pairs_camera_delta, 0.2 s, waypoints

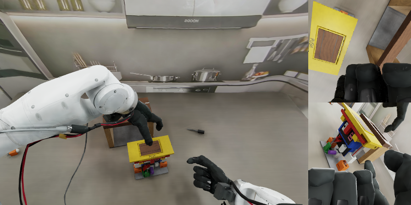R 126 191 582, -64 -75 15, 34 -46 -82, 23, tips -19 -131 178, -18 -168 177, -15 -132 119, 0 -126 108, 13 -127 98. L -37 108 584, 16 97 20, 22 -24 95, 90, tips -53 99 189, -52 210 189, -9 142 118, 2 139 106, 16 129 87. Camera 694, 1 -72 -69

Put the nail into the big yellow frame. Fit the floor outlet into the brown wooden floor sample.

R: position x=+9 y=-3 z=+8 rotation rx=+1.9 ry=+2.1 rz=-2.9 grip=+2 thumb thumb_x=+1 thumb_y=-1 thumb_z=+0 little little_x=+0 little_y=+0 little_z=+0 | L: position x=-2 y=+4 z=-1 rotation rx=+2.5 ry=-1.1 rz=-1.0 grip=+1 thumb thumb_x=+1 thumb_y=+1 thumb_z=+0
